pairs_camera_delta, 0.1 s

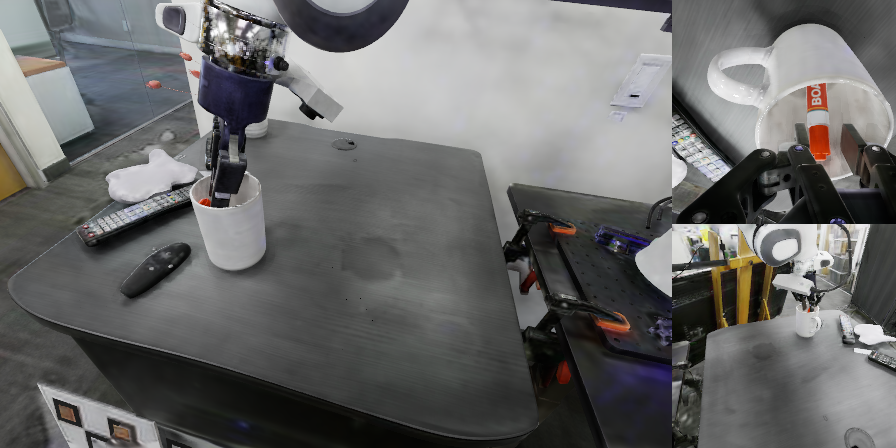R -153 -37 429, -31 79 53, 32 61 -72, 31. Camera 366, 5 -77 -63

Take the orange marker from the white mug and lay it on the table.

position x=-4 y=+6 z=+5 rotation rx=+0.1 ry=-0.1 rz=+0.0 grip=-1
